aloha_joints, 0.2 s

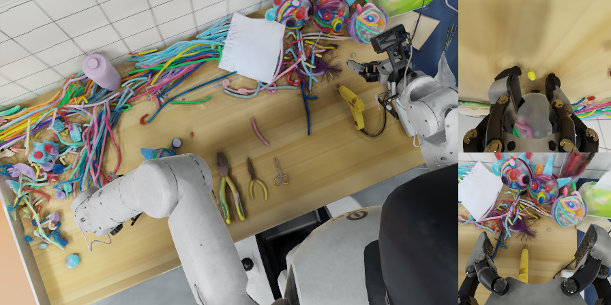R joints -89 -74 91 -128 -75 1 63, 459 -244 227, 82 12 -56, 15 -99 2, 120. L joints -1 -86 130 -82 159 15 -61, 331 414 15, 16 -31 -94, 90 44 0, 31. Camera 229 192 1218, 10 -3 -99, -31 -95 0
[-0.012, -1.499, 2.272, -1.427, 2.767, 0.262, -1.067, 0.26, -1.556, -1.294, 1.585, -2.226, -1.305, 0.017, 1.103, 1.00]

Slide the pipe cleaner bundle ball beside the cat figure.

[0.014, -1.519, 2.304, -1.418, 2.749, 0.276, -1.090, 0.04, -1.556, -1.294, 1.585, -2.226, -1.305, 0.017, 1.103, 1.00]
